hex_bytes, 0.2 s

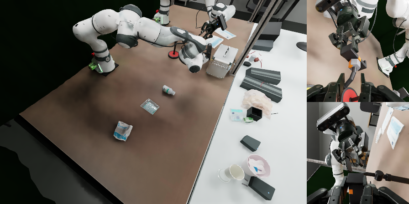R 375 555 978, 29 3 96, 20 98 -9, 31. L 406 545 1055, -76 35 -55, -58 -75 32, 32. Camera 765, 1 82 57, 100 -1 0

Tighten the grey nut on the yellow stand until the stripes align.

7FA7BA80076A7FC5B9FF5800800800800800800A27
